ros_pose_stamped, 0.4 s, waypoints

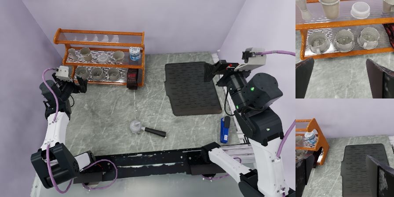R 257 -260 487, 100 6 -3, 5 -98 -17, 87. L 405 349 234, 95 -23 -20, -23 -97 -1, 87. Camera -100 17 957, 45 -3 -89, -7 -100 0
right_pose: {position: {x: 0.2574, y: -0.2598, z: 0.4867}, orientation: {x: -0.718, y: 0.039, z: -0.690, w: 0.079}}
right_gripper: {position: 0.0875}
left_pose: {position: {x: 0.4054, y: 0.3488, z: 0.2338}, orientation: {x: 0.769, y: -0.094, z: 0.629, w: 0.070}}
left_gripper: {position: 0.0868}

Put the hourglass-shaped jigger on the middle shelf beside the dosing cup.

finished: true
